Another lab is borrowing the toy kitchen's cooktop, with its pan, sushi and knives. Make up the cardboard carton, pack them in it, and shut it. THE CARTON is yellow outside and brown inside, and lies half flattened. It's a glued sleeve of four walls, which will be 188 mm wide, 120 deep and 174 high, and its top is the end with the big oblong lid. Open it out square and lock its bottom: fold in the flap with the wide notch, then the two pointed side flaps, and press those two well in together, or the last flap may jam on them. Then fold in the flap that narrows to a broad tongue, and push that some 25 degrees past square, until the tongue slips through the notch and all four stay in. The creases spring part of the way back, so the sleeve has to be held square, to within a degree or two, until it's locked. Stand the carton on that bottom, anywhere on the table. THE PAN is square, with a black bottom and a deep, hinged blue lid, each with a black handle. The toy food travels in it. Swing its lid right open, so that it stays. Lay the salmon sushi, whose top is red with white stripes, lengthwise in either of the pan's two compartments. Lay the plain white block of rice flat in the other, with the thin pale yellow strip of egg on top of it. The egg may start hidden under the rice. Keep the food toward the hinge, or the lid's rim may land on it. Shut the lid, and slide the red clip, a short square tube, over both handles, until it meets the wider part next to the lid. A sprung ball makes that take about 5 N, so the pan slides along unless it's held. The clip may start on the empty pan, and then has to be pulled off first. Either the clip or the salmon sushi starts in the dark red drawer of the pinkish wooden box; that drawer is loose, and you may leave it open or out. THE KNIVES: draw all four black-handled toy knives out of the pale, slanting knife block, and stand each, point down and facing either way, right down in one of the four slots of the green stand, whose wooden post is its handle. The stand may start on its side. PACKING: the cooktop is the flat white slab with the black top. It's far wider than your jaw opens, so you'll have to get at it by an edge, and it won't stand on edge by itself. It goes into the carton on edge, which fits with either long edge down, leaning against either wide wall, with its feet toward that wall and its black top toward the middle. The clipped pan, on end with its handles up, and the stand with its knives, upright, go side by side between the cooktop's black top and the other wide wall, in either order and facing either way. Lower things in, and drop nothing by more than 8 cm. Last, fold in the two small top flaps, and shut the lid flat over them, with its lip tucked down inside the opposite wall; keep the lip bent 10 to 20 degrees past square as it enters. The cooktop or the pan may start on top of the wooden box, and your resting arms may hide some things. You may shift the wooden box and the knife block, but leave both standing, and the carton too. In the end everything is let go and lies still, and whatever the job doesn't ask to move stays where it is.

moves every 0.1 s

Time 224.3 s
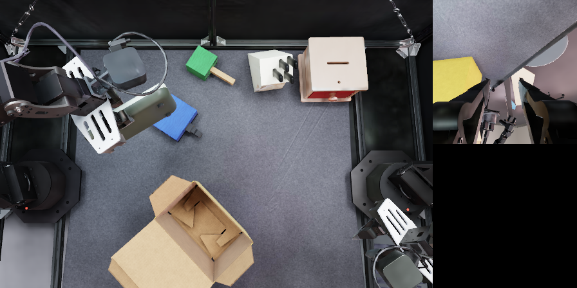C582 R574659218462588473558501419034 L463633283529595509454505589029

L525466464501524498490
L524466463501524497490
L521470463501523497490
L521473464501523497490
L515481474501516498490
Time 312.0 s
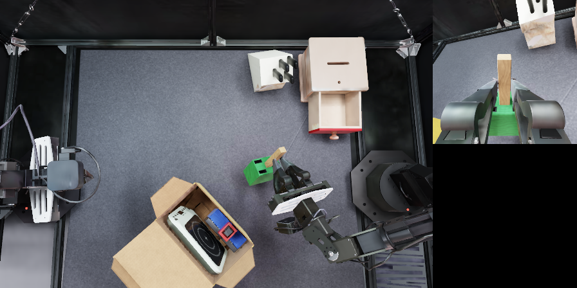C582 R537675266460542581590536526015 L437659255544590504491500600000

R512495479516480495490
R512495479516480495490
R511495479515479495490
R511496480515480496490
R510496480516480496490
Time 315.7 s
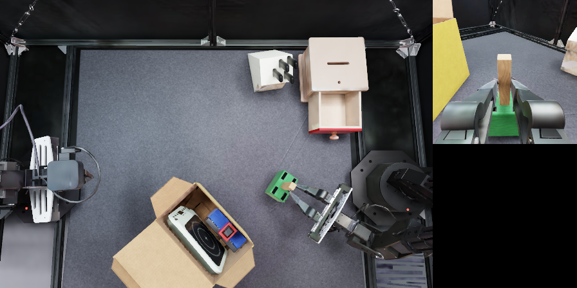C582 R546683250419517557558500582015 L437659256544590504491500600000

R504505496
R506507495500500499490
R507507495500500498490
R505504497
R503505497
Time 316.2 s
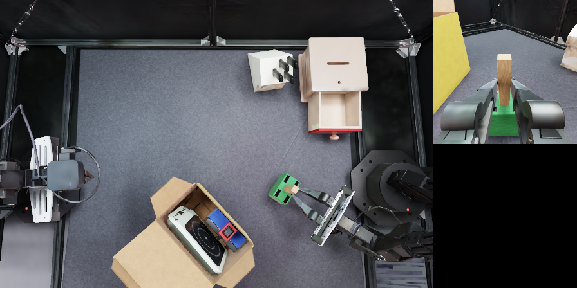C582 R548685248419518556557499582015 L437659256544590504491500600000

R503507498
R502506498
R501507498
R501507500
R501507500
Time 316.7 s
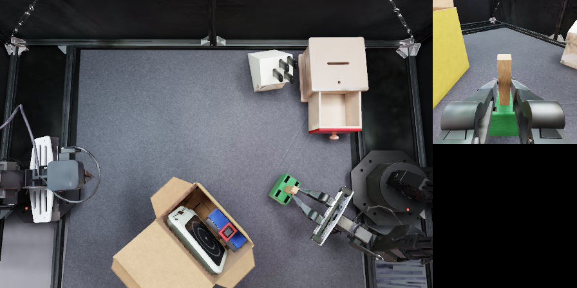C582 R549688248419517557557499582015 L437659256544590504491500600000

R500504498
R500504500
R500504500
R500504500
R501504500
R501504500
R500503499
R500504499
R500504499499500498516
R500504499498500498516
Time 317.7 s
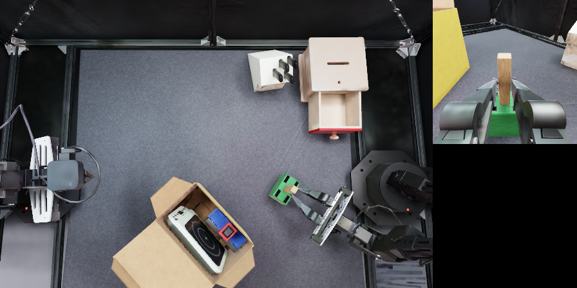C582 R549688248419517556557499582022 L437659256544590504491500600000

R500503499498500498514
hold
hold
hold
hold
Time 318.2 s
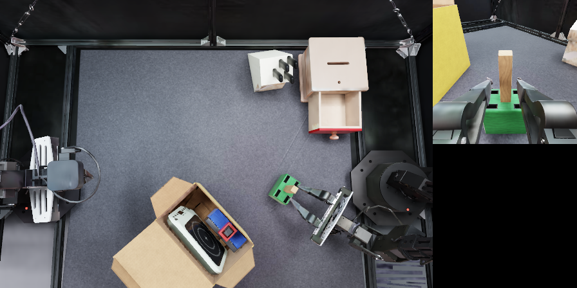C582 R549689248419519556557499582030 L437659255544590504491500600000

R510487495
R518474488
R522469486495505504500
R521471491491512508500
R516479499488516510500
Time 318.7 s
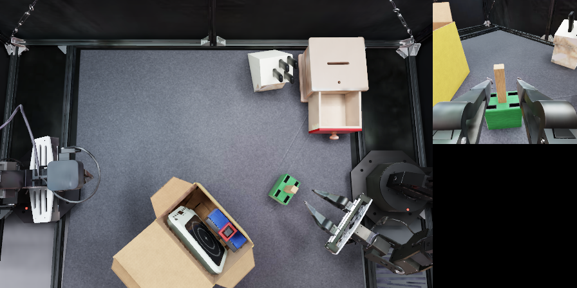C582 R556679245424519562564506577030 L437659255544590504491500600000

R513484506488518510500
R507488510487518511500
R503490512487518511500
R499492515487519512500
R497493515487519513500
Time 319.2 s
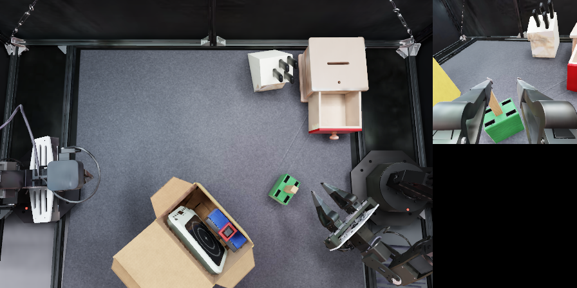C582 R559675251439521577578529555030 L437659255544590504491500600000

R496493516488518513500
R496493517488518513500
R495494517488517514500
R495494517488517515500
R495495517488517515496
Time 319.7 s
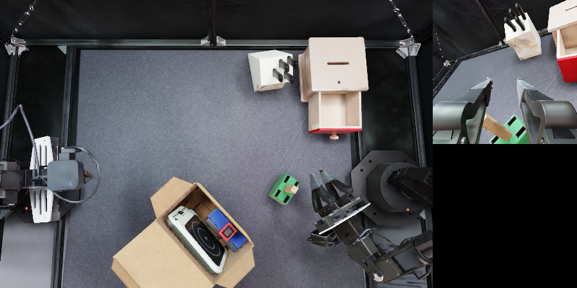C582 R558672259456524587582551527029 L437659255544590504491500600000

R494496516488517516500
R495496517488517516500
R494495516489517516500
R494495515488517517500
R494495516488517517500
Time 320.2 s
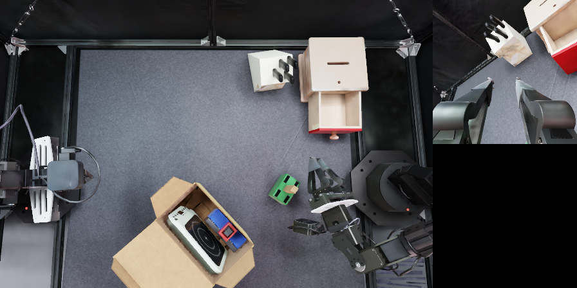C582 R557671267473531591572569498027 L437659255544590504491500600000

R494494516489516517500
R494495516489516517500
R494494516489516518500
R494494516489516518500
R494493516490516519495
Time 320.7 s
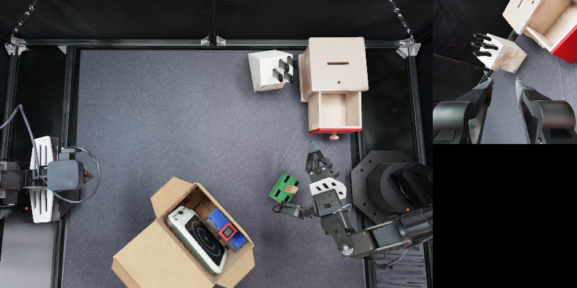C582 R556669275487540591552581472026 L437659256544590504491500600000

R495494516490517519495
R494492517491517519500
R493492516490516519500
R493491517491516520500
R493491517491516520500
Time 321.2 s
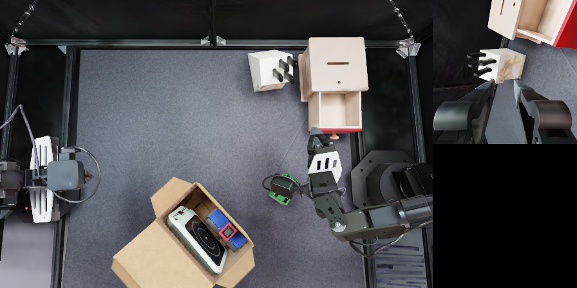C582 R556668283499550587522584451023 L437659256544590504491500600000

R493491517491516520500
R493491517491516520500
R493490518492517520500
R493490518492517520500
R492489518493517520500
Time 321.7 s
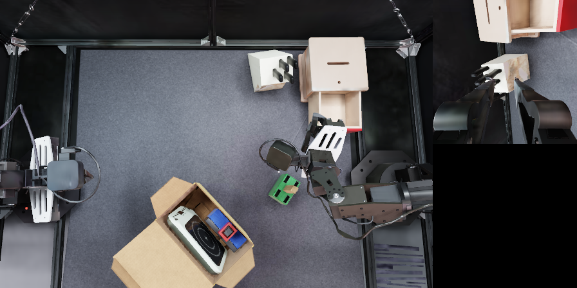C582 R556666290505561579489579440023 L437659256544590504491500600000

R491489518493517520500
R491488519493517521495
R491488519493517521500
R491488520494517521500
R491487519495517521500
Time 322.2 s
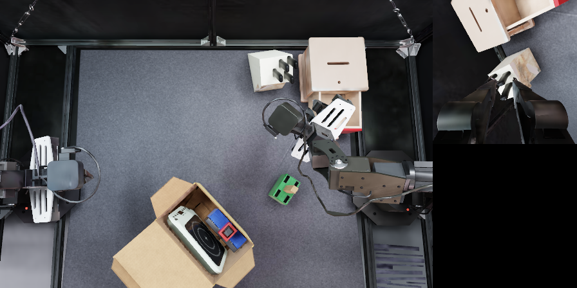C582 R555663298508571570456566439018 L437659256544590504491500600000

R491488519495517521500
R491487519495517520500
R491487520494517520500
R490486521495517520500
R490487520495517520500
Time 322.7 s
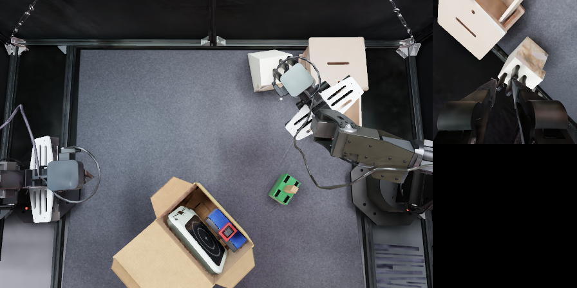C582 R554661305506579561428546448018 L437659256544590504491500600000

R491488520495517520500
R490489521495517520500
R490489520496518519500
R490489520496518519500
R491489519495518519500
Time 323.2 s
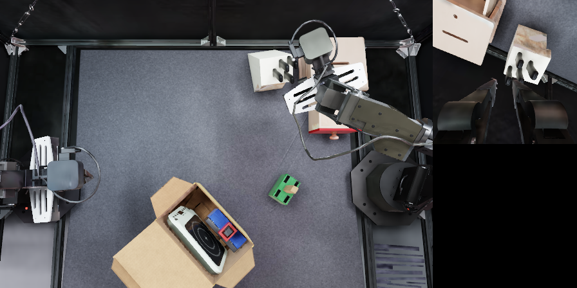C582 R552659312500585553408521467018 L437659255544590504491500600000

R491491518495517519500
R493493517495518519500
R492499515497512514500
R492502515500506508500
R492503513501502505500
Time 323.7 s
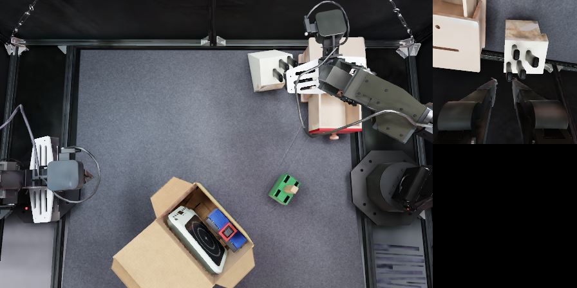C582 R551660317494588548402504482018 L437659255544590504491500600000

R494503511501501503500
R495504510501501503500
R496504510501501502500
R496505509
R498504510
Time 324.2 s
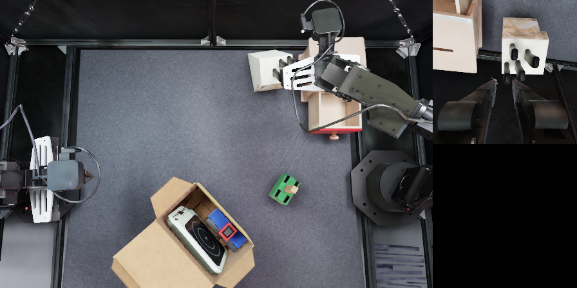C582 R550663319494588548402502483018 L437659255544590504491500600000

R497503508
R497500507
R499499506
R499498505
R498498504
R498496505
R498497505
R498496505
R498496505502501502500
R498497505
R498497505
R498496505
R498497504
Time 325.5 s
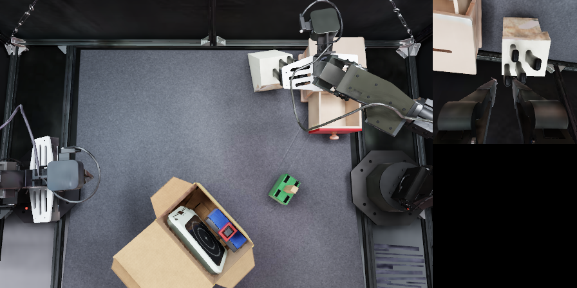C582 R550664320494587548402502483018 L437659255544590504491500600000

R497495505
R497496505
R498496505
R498497504
R498496505
R497495505
R497495504
R497495504
R497494505502501502500
R498495504
R498496504
R497496504
R497495505
R496498508501502503500
R494501512501503504500
R494503516501503504500
R494503516501503504500
R493503515501502504500
R493505514502501503500
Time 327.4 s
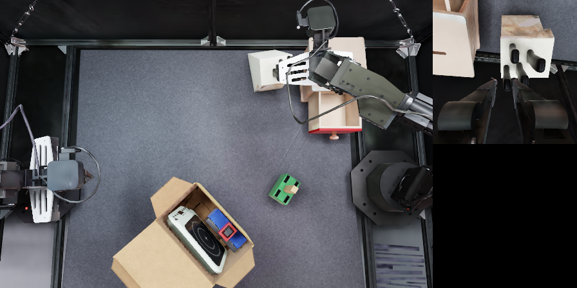C582 R549668324493588548401501485018 L437659256544590504491500600000

R495501512502501502500
R495497508502501502500
R497495506502501503482
R497495507502501503482
R497494507502501502491
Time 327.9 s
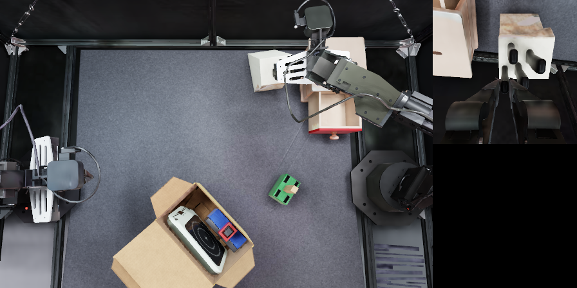C582 R548669325493588548401501484010 L437659255544590504491500600000

R498495507502501502492
R498495506501502502492
R498494506502501503492
R498494507502502503492
R498484501502501503492
R499474495502501502492
R499466490502501502492
R497460487502501503492
R496453484502500504491
